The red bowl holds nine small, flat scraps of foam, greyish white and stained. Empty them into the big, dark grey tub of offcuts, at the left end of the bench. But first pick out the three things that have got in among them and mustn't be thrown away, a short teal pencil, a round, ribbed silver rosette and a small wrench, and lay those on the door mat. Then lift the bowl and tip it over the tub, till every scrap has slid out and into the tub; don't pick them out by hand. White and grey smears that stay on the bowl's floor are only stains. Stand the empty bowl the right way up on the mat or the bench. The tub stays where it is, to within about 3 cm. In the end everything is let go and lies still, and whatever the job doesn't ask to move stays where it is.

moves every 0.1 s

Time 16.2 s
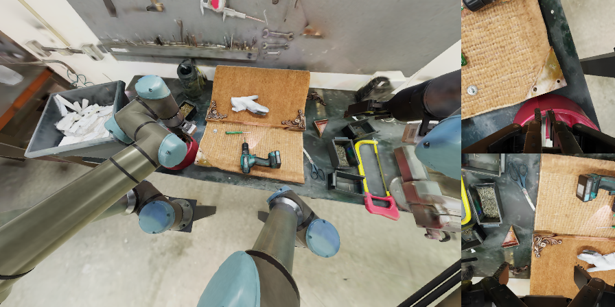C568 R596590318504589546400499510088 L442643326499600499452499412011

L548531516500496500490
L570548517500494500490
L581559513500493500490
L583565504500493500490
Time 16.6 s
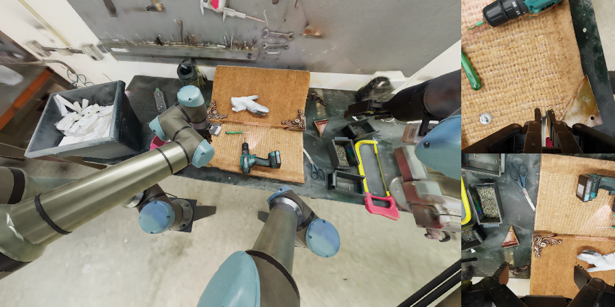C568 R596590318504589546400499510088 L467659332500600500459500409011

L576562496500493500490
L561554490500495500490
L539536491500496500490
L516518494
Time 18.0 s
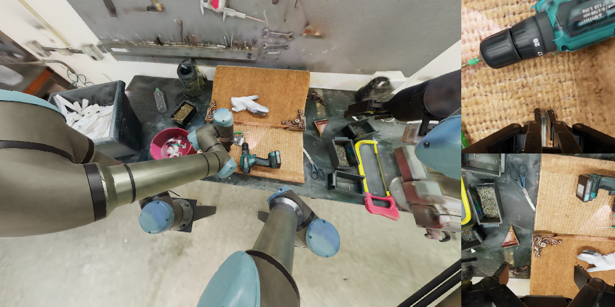C568 R596590318504589546400499510088 L487681329500600500465500406011

L500508500
L500506500
L500504500501500500514
L500502500501500500510
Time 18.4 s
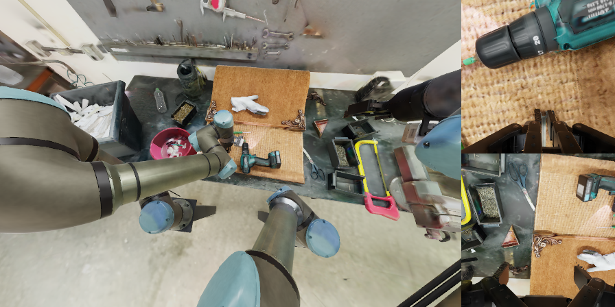C568 R596590318504589546400499510088 L487683329500600500465500406015

L498488500501500500510
L497475500
L480461503500497500500
L464459506500494500500
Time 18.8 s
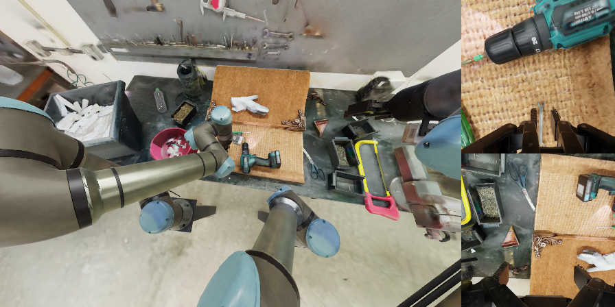C568 R596590318504589546400499510088 L483674329500600500466500406021

L449458509500492500500
L447461509500492499500
L446462509500492500500
L446462509500491500500
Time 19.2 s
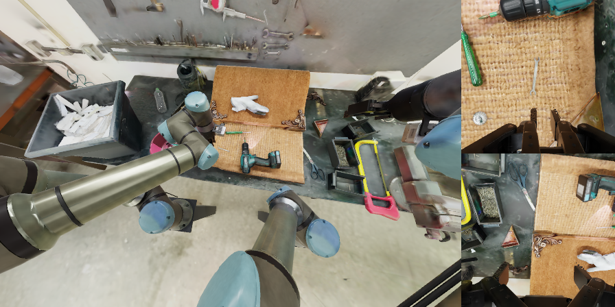C568 R596590318504589546400499510088 L464661332500600500476500403021

L446462509500491500500
L445462509501491499500
L454469507501493499500
L464474506500494500500
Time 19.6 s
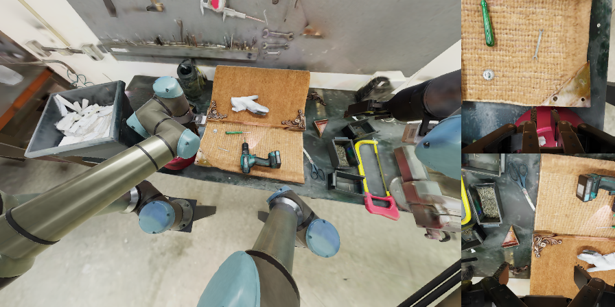C568 R596590318504589546400499510088 L446648335500600500486500401021

L481487504500497500500
L492493502
hold
hold
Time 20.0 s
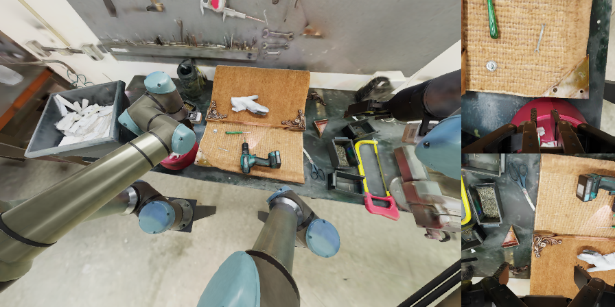C568 R596590318504589546400499510088 L443646335500600501488501401021

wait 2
L491507504
L469525512
L440547518
L420560515
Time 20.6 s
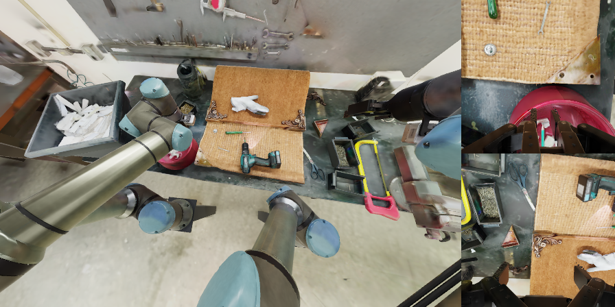C568 R596590318504589546400499510088 L430656340500600501488501401021

L419558507
L440542500
L471521498
L492506499
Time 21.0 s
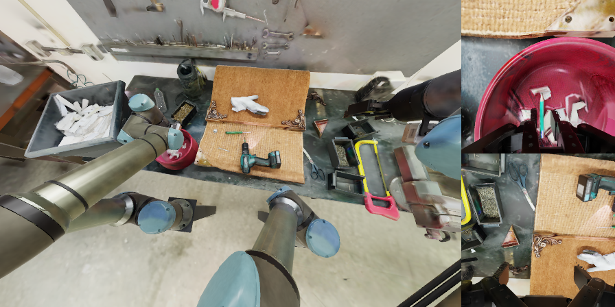C568 R596590318504589546400499510088 L411669340500600501488501401021

hold
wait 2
L501505500499499500500
L501509500
L502513500
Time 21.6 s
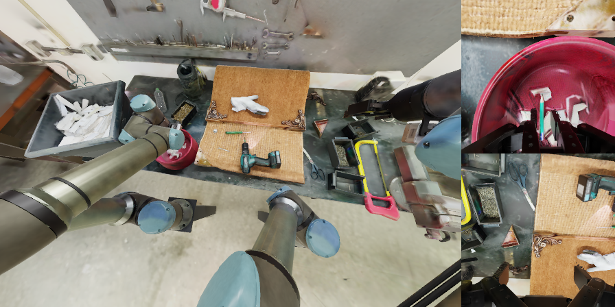C568 R596590318504589546400499510088 L411671340500600500489500401021

L502514500
L502514500499499500500
L501514500
L501514500
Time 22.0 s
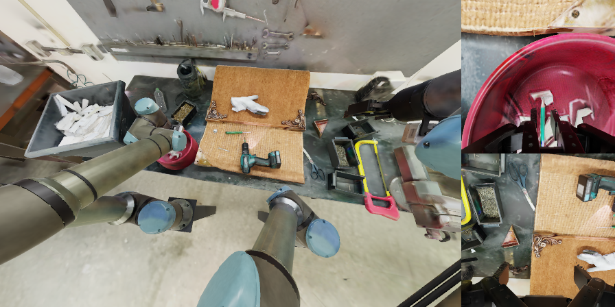C568 R596590318504589546400499510088 L412676340500600499490499401021

L500514500
L500514500
L500514499
L500512499
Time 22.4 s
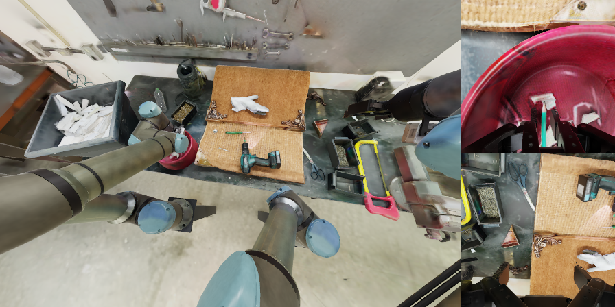C568 R596590318504589546400499510088 L412681340500600499490499401021

L500509499
L500505500500500501479
L500502500500500501479
L500501500500500500479
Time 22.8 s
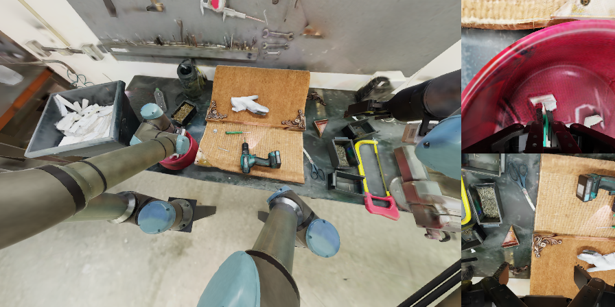C568 R596590318504589546400499510088 L412683340499600499490499401006

L500500500500500500494
L500488500500500500494
L500476500500500500494
L502455501
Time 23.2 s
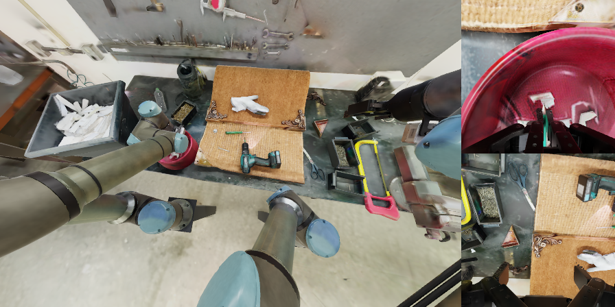C568 R596590318504589546400499510088 L412678340500600499490499401006

L505444501
L520441503501504500494
L533448504500508500494
L547457506500512500494
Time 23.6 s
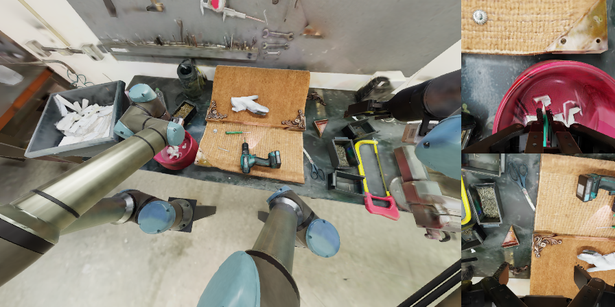C568 R596590318504589546400499510088 L419658341500600499484499401006

L550461506500513500494
L545470505501512500494
L535476504500509500494
L518487502500505500494
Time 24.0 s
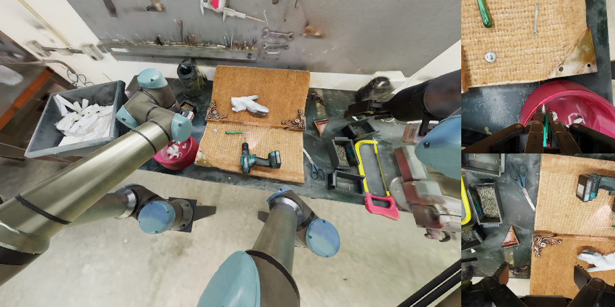C568 R596590318504589546400499510088 L434648343500600499471499404006

L508494501
hold
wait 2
L512508505
L544529514
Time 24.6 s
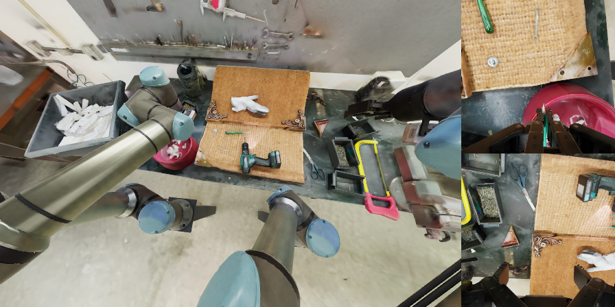C568 R596590318504589546400499510088 L438649344500600499469499405006

L583556520
L609576514
L605577502
L576558494501500500494
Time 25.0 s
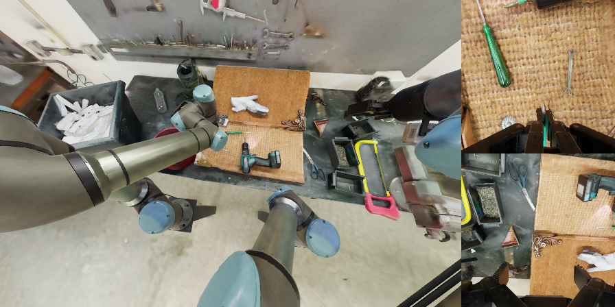C568 R596590318504589546400499510088 L472673348500600499469499405006

L536529494
L509508498
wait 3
L499505500
L499509500
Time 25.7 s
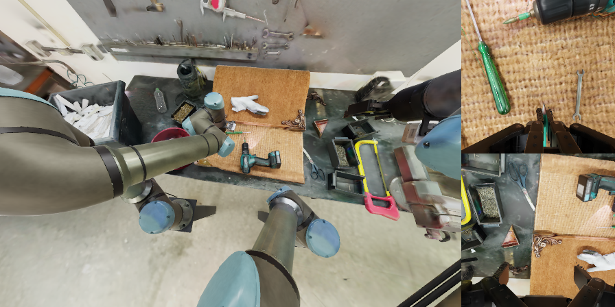C568 R596590318504589546400499510088 L478678347500600500469500405006

L499513500
L499513500
L499512500
L499509500
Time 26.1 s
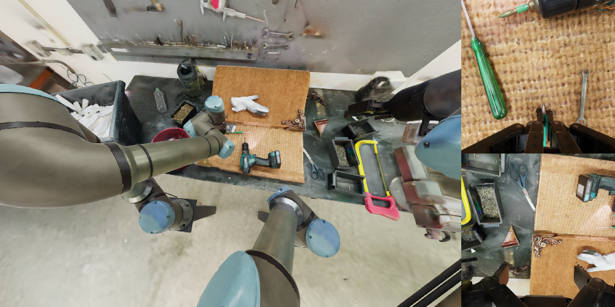C568 R596590318504589546400499510088 L478682347500600500469500405006

L500505500499500500522
L500502500499500500522
L500488500499500500522
L499474500500500500511
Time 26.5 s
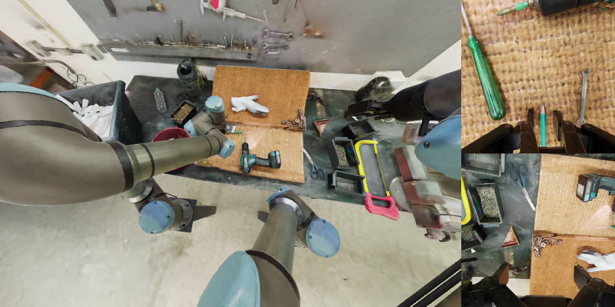C568 R596590318504589546400499510088 L477681347500600499469499405028

L488457495500502500518
L476451490500504500518
L461452483500506500518
L454459479501507500509
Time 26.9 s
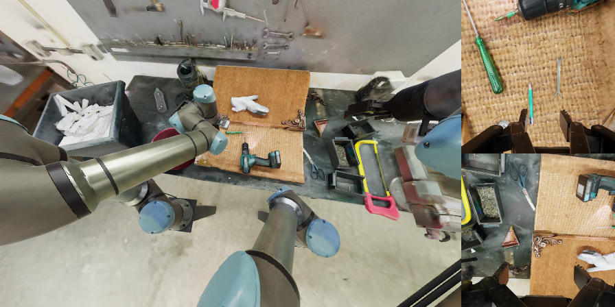C568 R596590318504589546400499510088 L468665343500600499465499406046

L457469481501507500500
L466475485500506500500
L482487493500503500500
L493494496
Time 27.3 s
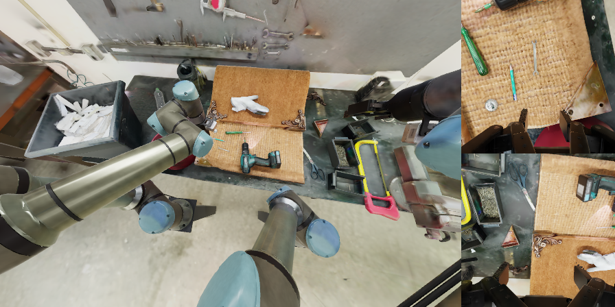C568 R596590318504589546400499510088 L457657338500600500459500409046

hold
hold
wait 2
L491500499
L466499497
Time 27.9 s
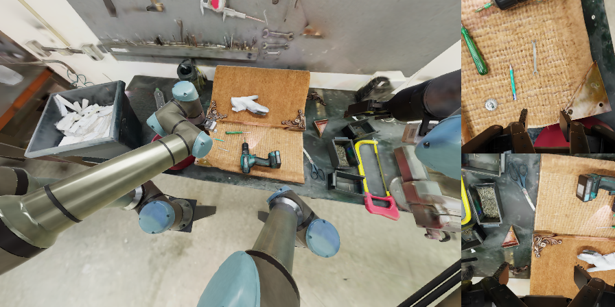C568 R596590318504589546400499510088 L456657338500600500459500409046

L432499491
L404499481
L391501467
L390503454
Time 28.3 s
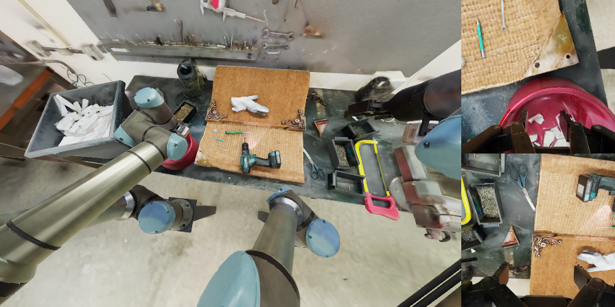C568 R596590318504589546400499510088 L423657330499600500459500409046

L399506445
L417509443
L438509449
L463507465
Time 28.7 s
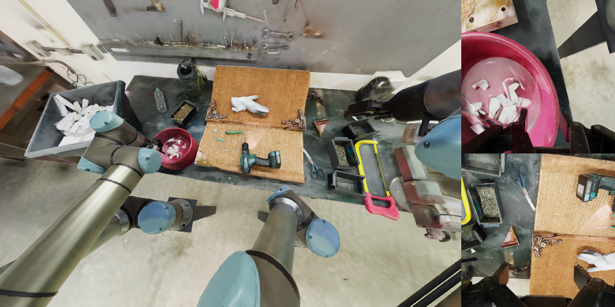C568 R596590318504589546400499510088 L394660311499600500459500409046

L484503484
L497501496
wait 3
L500504500
L500508500
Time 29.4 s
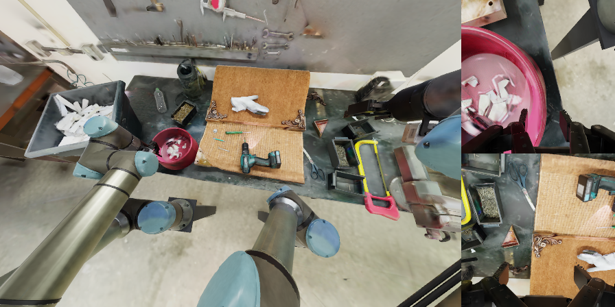C568 R596590318504589546400499510088 L392661308500600500459500409046

L500512500
L500512500
L500512500
L500512500500501499500
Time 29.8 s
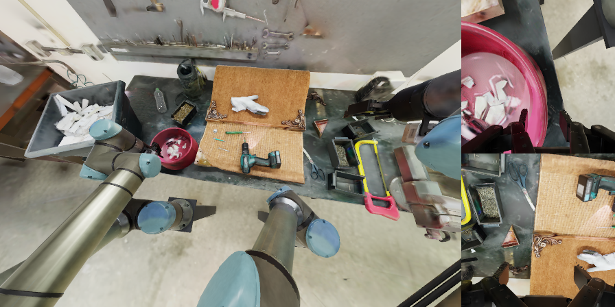C568 R596590318504589546400499510088 L392665308500600500459500409046

L500513500
L500513500
L500512500
L500511500
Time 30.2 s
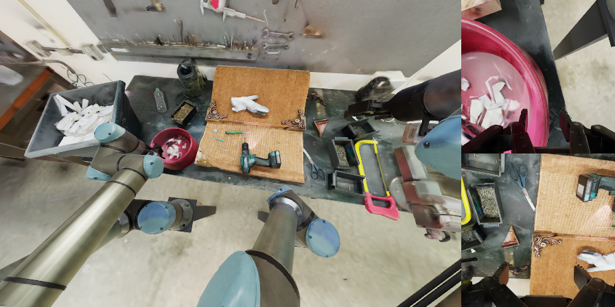C568 R596590318504589546400499510088 L392669308500600500458500409046

L500509500
L500508500
L500505500500500500460
L500503500500500500460
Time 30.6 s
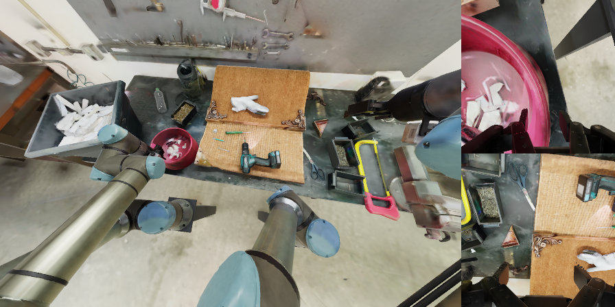C568 R596590318504589546400499510088 L392672308500600500458500409038

L500500500500500500460
L500500500500500500470
L500500499500500500482
L500500500500500500483
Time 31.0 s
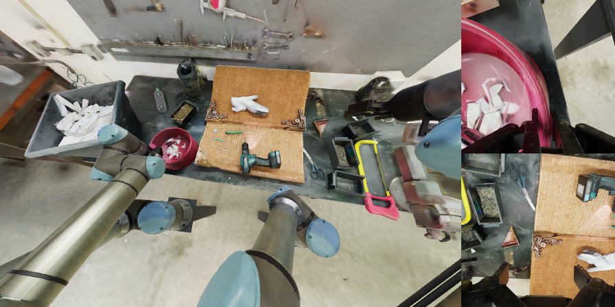C568 R596590318504589546400499510088 L392672308500600500458500409018

L500488500500500500483
L500476500
L500455501
L500445501
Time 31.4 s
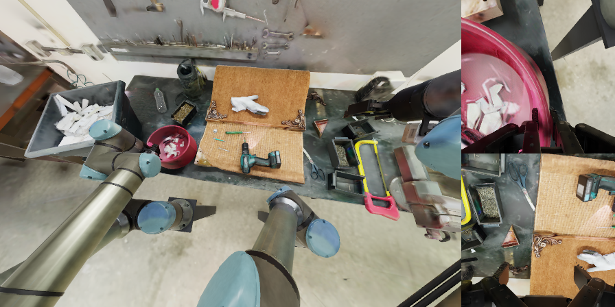C568 R596590318504589546400499510088 L392662308500600500458500409018

L502436502499504501490
L504437502498507502490
L507437505496514504490
L508437506496517504490
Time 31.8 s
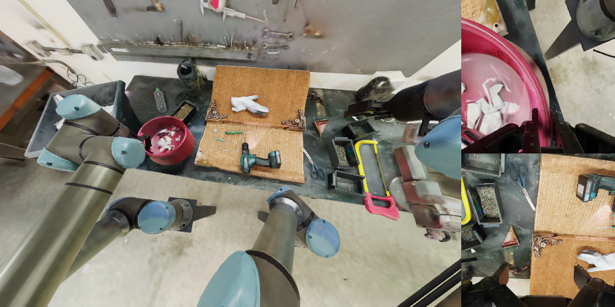C568 R596590318504589546400499510088 L394639309497600496449496414018

L510437506495520505490
L510438505495519505490
L510438506494519506490
L509438506494519505490
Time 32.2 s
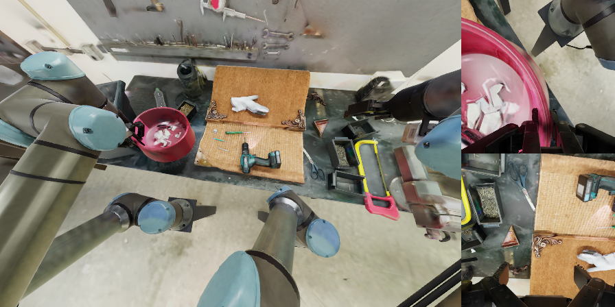C568 R596590318504589546400499510088 L397617311489599491431486429018

L510438506494520505490
L510438506495520505490
L508449505496517505490
L506459504497513504490
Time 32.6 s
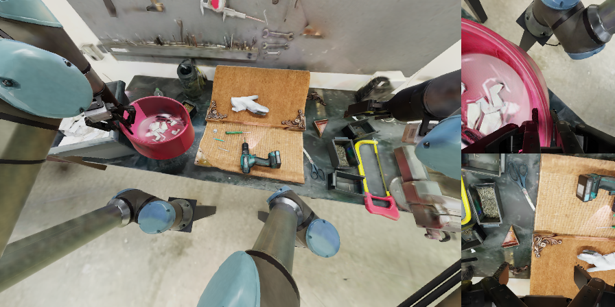C568 R596590318504589546400499510088 L400597313481597488418478448018

L503480502498507502490
L502491502
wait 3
L495496505501500501490
L480486518502502504490
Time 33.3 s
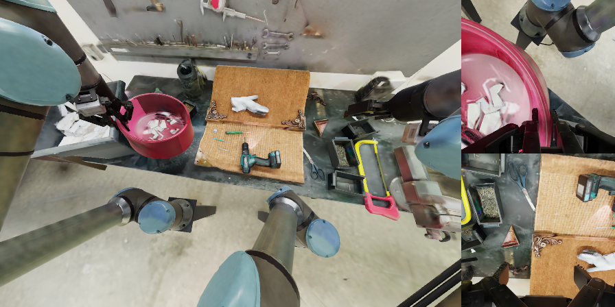C568 R596590318504589546400499510088 L400592314478597488416475452018

L457471536504505510490
L432455551504508516490
L409442559503509521490
L390432559500509525490
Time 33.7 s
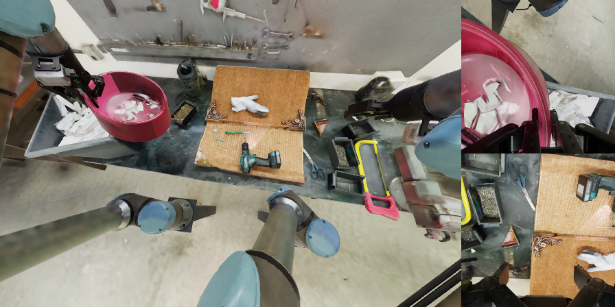C568 R596590318504589546400499510088 L375576332459591495418460458018

L375427551496508528490
L368424539491506529490
L413451520493503519490
L416453511491502517490
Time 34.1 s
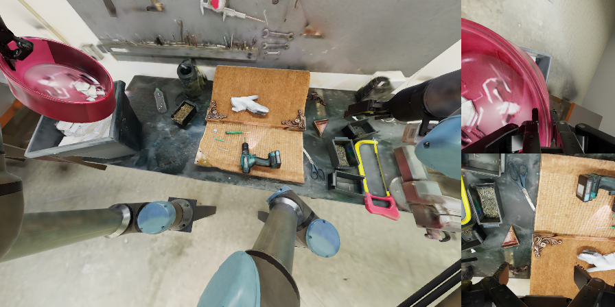C568 R596590318504589546400499510088 L335553344433574492432434468018

L415452503489501517490
L392438499485500522490
L418453493487498517490
L449471493491498510490
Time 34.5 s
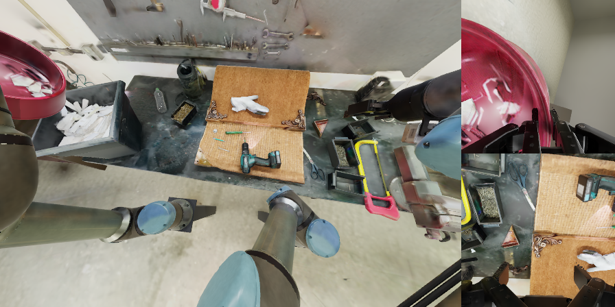C568 R596590318504589546400499510088 L304535343419555482448417480018

L477487497496499504490
L494497499
hold
hold
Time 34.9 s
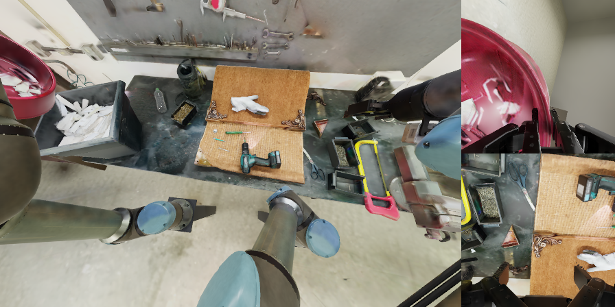C568 R596590318504589546400499510088 L300534343418553480450415482018

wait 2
L499500501500500501490
L495502506499500505490
L489506512498501509490
L485510518497501514490
L483513521496502518490
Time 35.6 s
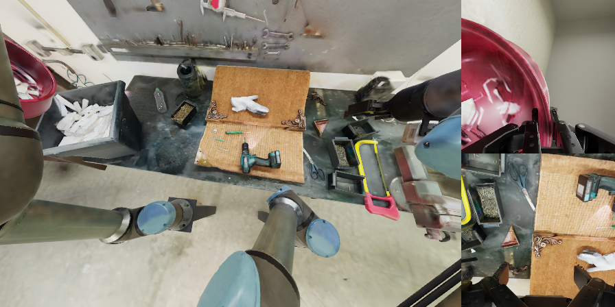C568 R596590318504589546400499510088 L296536347412542479461409484018

L485515522495502522490
L488518521494502525490
L494519518494502526490
L501519514495502528490
